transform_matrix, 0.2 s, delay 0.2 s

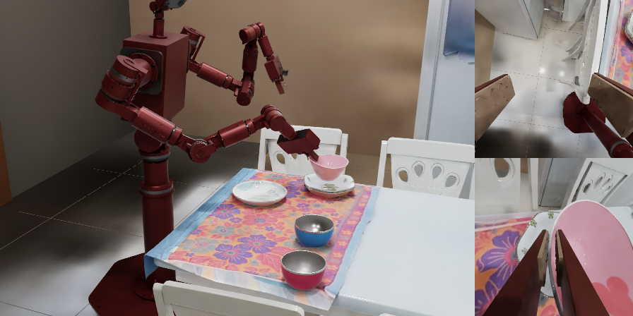R 640 -18 133, 57 43 -71, 80 -47 36, 6. L 465 411 292, 39 -1 -92, -2 -100 1, 74. Base. Head -31 53. Camera 738 -2042 863, -18 92 -34, 98 19 0
right matrix: 0.181 0.804 0.566 0.640 0.771 -0.473 0.426 -0.018 0.610 0.360 -0.706 0.133; gripper: 0.006
left matrix: 0.919 -0.017 0.393 0.465 -0.013 -1.000 -0.014 0.411 0.393 0.008 -0.919 0.292; gripper: 0.074
base: 0.000 0.000 0.000
head: -0.534 0.920

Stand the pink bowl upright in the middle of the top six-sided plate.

right matrix: 0.180 0.803 0.568 0.645 0.775 -0.471 0.422 0.000 0.606 0.364 -0.707 0.088; gripper: 0.000
base: 0.000 0.000 0.003
head: -0.533 0.919
